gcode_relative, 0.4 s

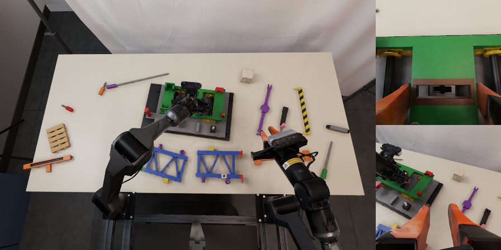R 220 -230 289, 83 23 -51, 30 -95 4, 26. L 423 10 72, 48 -7 -88, -14 -99 0, 76. Camera 2 -3 980, 33 3 -94, 2 -100 -3

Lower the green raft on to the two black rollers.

T1 G91 G1 X0.0 Y0.0 Z0.0 A0.0 B0.0 C0.0 S25.1
T2 G91 G1 X-0.1 Y1.5 Z-5.2 A0.0 B0.0 C0.0 S34.8
